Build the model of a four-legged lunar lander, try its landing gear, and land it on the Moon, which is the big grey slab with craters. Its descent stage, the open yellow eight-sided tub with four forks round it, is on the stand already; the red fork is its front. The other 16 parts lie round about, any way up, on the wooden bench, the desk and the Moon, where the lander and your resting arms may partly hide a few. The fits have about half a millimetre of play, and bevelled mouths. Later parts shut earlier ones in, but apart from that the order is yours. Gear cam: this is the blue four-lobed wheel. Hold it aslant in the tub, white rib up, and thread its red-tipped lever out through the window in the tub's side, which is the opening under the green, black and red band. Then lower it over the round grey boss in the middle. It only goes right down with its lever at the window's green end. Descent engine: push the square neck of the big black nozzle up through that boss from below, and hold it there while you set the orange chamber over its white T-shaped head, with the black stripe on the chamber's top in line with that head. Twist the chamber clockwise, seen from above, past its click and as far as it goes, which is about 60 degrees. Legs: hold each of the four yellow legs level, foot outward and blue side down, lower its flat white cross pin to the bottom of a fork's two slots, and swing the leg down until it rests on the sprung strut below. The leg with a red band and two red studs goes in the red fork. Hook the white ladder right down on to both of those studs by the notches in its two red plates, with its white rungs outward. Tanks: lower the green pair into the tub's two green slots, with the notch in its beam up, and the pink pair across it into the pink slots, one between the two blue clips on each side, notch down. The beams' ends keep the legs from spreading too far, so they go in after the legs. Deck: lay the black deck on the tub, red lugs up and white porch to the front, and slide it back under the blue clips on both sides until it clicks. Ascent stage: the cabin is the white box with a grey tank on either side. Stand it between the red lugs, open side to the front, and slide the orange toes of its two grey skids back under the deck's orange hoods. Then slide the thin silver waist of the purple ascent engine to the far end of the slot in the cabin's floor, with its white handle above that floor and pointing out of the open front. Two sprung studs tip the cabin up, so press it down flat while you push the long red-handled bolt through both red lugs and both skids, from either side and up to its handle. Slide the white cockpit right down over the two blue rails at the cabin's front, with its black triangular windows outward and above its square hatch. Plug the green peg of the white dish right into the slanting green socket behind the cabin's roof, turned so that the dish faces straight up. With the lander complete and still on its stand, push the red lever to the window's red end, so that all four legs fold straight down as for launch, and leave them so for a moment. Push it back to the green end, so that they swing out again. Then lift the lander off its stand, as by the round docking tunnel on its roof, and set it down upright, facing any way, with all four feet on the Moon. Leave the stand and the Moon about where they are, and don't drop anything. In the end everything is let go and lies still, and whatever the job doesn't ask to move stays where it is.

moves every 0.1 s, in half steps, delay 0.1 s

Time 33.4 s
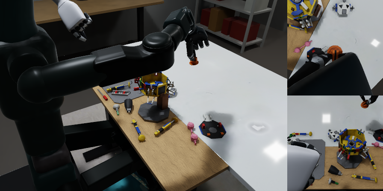C536 R555613476510598515546482587012e511571403 L443591476536592511530500405021e373516520

R460478575
R466486556
R460494553
R454502557502500504495
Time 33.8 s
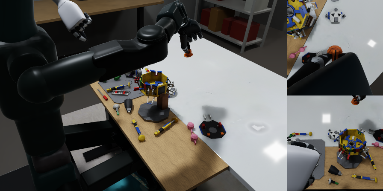C536 R550610487511598518546479586012e507569412 L443591476536592511530500405021e373516520

R447506562
R456506549
R455512545498498504495
R451522544498502506495
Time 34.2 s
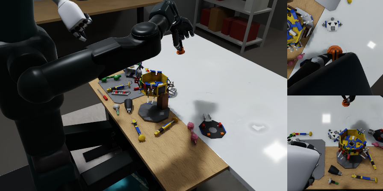C536 R543611496509598518547480586012e503570420 L443591476536592511530500405021e373516520

R442528550500500506495
R451522540
R453528533498498506495e476504530
R449538532495502508495e473508534
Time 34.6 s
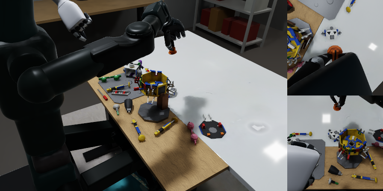C536 R534616504507598517548482586012e498572427 L443591476536592511530500405021e373516520

R447538536498502506495
R452528531
R454536523498498506495
R452548521495500508495
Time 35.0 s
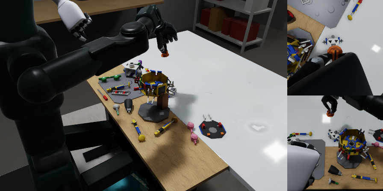C536 R526621509505599515549484586012e494574432 L443591476536592511530500405021e373516520

R444558522495500510495
R453544517495498508495
R455546511496498506495
R453552509495502508495
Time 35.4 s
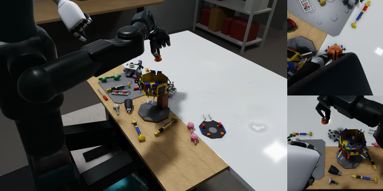C536 R518629513501599513550488586012e490578436 L443591476536592511530500405021e373516520

R449562508495500508495
R457548509496498506495
R458550505496498506495
R456556503496500506495
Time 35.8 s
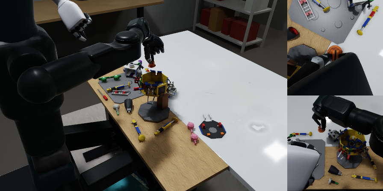C536 R511638515498599511551492586012e488584438 L443591476536592511530500405021e373516520

R450564502495500508495
R460548501498498506495
R460548499498498506495
R460556497
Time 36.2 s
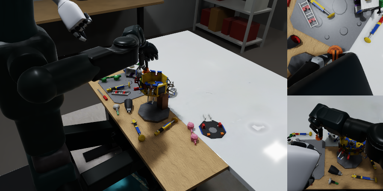C536 R503649515494599509552495586012e485590440 L443591476536592511530500405021e373516520

R452566496498498506495
R460550497500496506495
R464546493500498506495
R469546490
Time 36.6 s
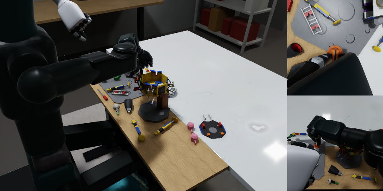C536 R497657514492599508551497586012e484595439 L443591476536592511530500405021e373516520

R469546490500498504495
R469542492
R477534492
R482524495500498504495
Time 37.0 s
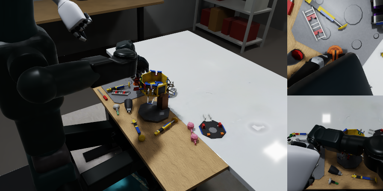C536 R492665513491599508550498586012e484600438 L443591476536592511530500405021e373516520

R488518497
R494516500
R494518498e494526496
R494518498e492528495
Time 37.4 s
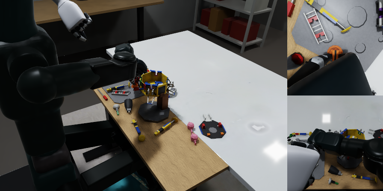C536 R490668513490599509550497587012e483603438 L443591476536592511530500405021e373516520

R489526491
R490524493
R494514496
R496506498
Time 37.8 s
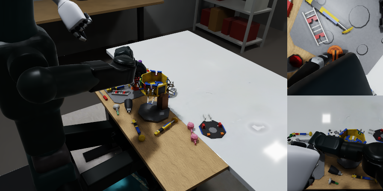C536 R489671512490599508550498587012e482606438 L443591476536592511530500405021e373516520

hold
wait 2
R500508498
R500514498
R498516498
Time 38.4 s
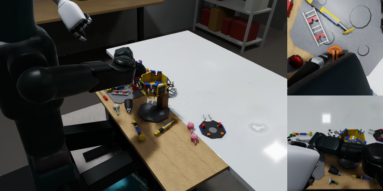C536 R489672512489599508550498587012e482607437 L443591476536592511530500405021e373516520

R498516498502498500495
R498518498
R500516496
R502516496
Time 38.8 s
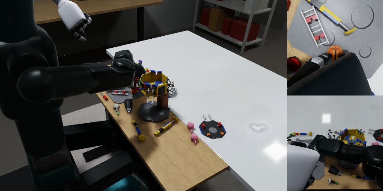C536 R488675512489599509549498587012e482609437 L443591476536592511530500405021e373516520

R502516498
R500516498e490520497
R498516500e488522497
R492516495
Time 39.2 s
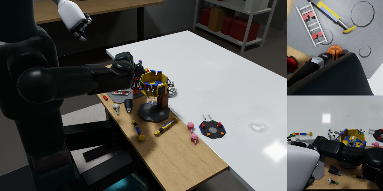C536 R490677512491599510549496587012e481611437 L443591476536592511530500405021e373516520

R492510495
R500500500500500500495
hold
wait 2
R500500500500500500525 L500500500500500500540
